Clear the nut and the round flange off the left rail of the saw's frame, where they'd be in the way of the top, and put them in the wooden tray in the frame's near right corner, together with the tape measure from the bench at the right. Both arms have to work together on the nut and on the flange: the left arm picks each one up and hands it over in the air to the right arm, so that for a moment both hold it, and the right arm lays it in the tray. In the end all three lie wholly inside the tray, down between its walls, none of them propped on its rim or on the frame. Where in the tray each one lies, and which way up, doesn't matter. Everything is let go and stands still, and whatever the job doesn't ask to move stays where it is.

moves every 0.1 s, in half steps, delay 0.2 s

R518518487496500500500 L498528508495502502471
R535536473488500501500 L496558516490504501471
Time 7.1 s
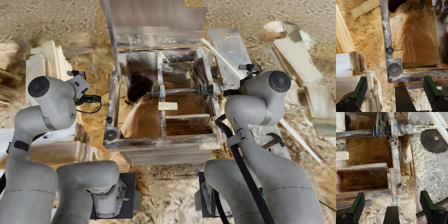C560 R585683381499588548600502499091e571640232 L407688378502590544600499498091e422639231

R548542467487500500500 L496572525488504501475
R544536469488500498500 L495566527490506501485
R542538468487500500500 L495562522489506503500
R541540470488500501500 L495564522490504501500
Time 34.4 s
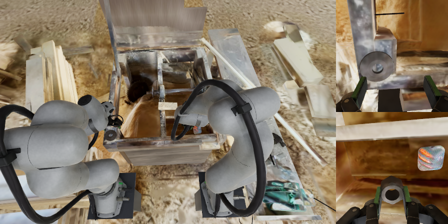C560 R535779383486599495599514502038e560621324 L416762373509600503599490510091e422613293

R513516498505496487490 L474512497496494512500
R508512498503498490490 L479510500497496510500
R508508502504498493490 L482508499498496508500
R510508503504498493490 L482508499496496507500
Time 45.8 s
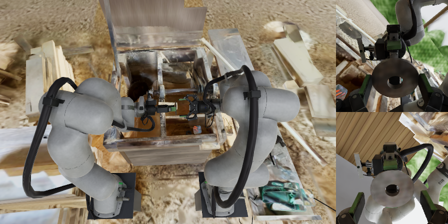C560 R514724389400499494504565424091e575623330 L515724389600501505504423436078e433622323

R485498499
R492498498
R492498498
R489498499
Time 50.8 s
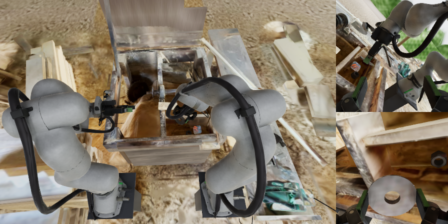C560 R520765389463591483592535486078e561619321 L458719385600501505504423436091e413619320

R505542503517486468490
R505544503516488470490
R506546506517490473490
R503558506513492480490
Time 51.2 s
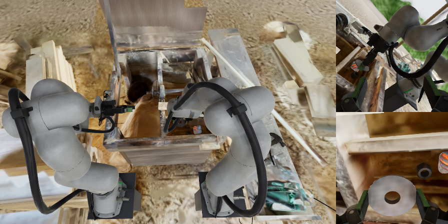C560 R521774389486599492599514500078e556622324 L458719385600501505504423436091e413619320

R502568505509494487490
R502554505504498493490
R501552507
R497550505
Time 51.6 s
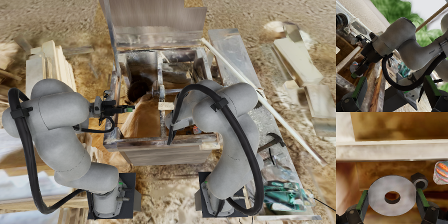C560 R522786389499600499600501506078e548627331 L458719385600501505504423436091e413619320

R496558503
R495548504
R495532504
R496524503
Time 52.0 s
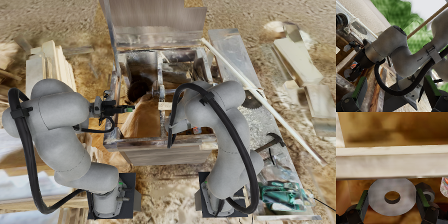C560 R522797389501600499600499506078e543635339 L458719385600501505504423436091e413619320

R495524502
R495520502
R496514503
R498508504
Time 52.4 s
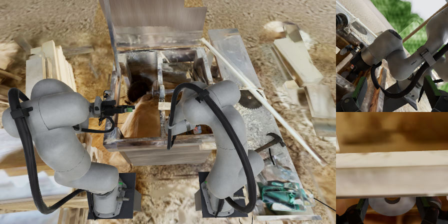C560 R522803389500600499600500506078e541639343 L458719385600501505504423436091e413619320

R496510503
R495514502
R496514500
R496506503
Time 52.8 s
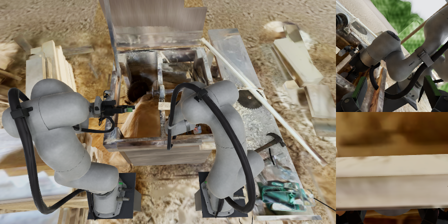C560 R522805389500600499600500506078e541641344 L458719385600501505504423436091e413619320

R496502503
R496502503502500501514
R497502501502500501513
R497502501502500501513
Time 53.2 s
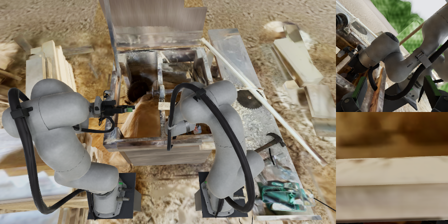C560 R522806390500600499600500506078e540642346 L458719385600501505504423436091e413619320

R497500501502500501507
hold
hold
hold
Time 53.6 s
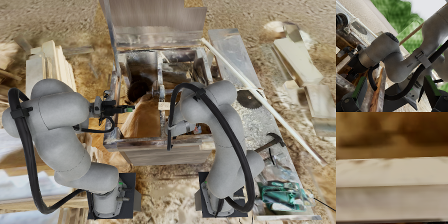C560 R522807390500600500600500506091e540642346 L458719385600501505504423436091e413619320

hold
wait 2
R498454499
R500406500
R503372495
